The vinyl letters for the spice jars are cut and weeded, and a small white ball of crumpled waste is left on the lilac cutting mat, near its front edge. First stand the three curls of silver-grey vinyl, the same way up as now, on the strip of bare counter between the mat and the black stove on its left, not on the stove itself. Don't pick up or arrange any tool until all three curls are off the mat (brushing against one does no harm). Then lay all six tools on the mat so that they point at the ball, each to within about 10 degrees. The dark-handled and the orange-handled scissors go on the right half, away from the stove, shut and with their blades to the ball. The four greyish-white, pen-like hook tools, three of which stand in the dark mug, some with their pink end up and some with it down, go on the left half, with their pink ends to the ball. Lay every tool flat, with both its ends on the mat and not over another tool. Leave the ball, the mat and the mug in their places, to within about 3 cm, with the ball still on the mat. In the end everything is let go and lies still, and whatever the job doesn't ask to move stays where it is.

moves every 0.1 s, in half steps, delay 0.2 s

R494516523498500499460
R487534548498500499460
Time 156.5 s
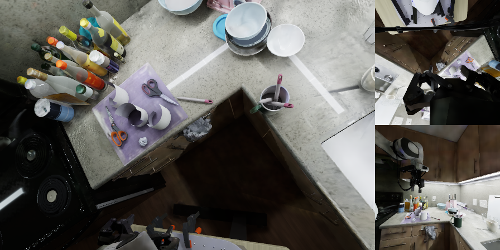C573 R446622218493599513403490523088e442569091

R479550569496500499460
R478546562494500498462
R474548567492500499472
R472546573494502500481
R468548582493502502490
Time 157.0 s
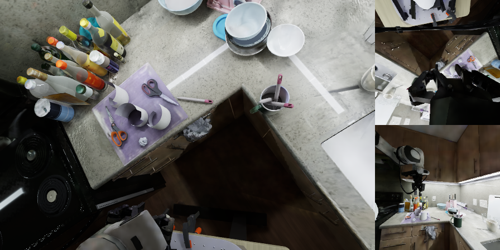C573 R444629226495599512403493521048e442564097

R471534568495502502500
R472534573493502502500
R470536578493502502500
R467540586493502502500
R470534572495502502500
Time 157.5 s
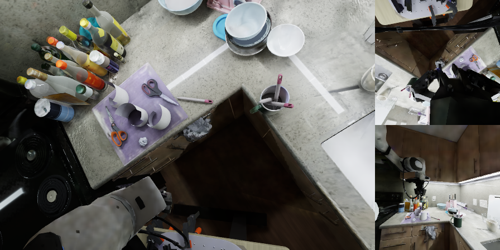C573 R441637237497599510402495521038e442557110

R470538577495502502500
R469540580495504502500
R466544588493504502500
R472534573493504502500
R470538578493502502500
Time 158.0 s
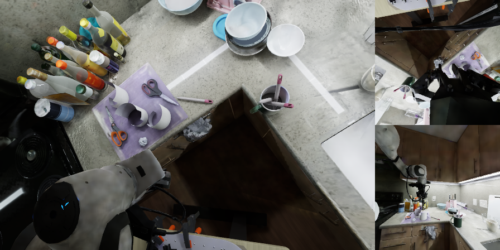C573 R438645249498600509402496521038e442552126

R470540583495502502500
R469546591496502501500
R476538574
R474540578494502500500
R475542582494502498500
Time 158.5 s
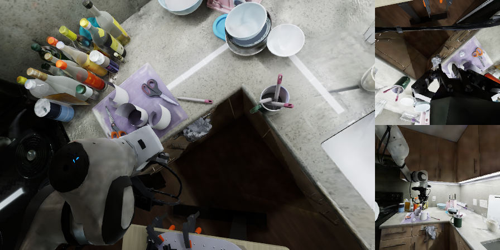C573 R434654260497600506402496521038e442550142

R474546591494502498500
R479538577495502496500
R480544580495502496500
R480546584495502496500
R478546590495502496500
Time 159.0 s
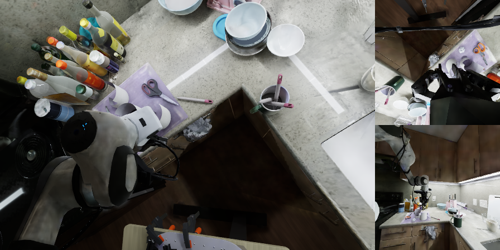C573 R430661271498600504402497521038e442551158

R481540578
R482536574
R485532567
R485526560
R487522553497502497500
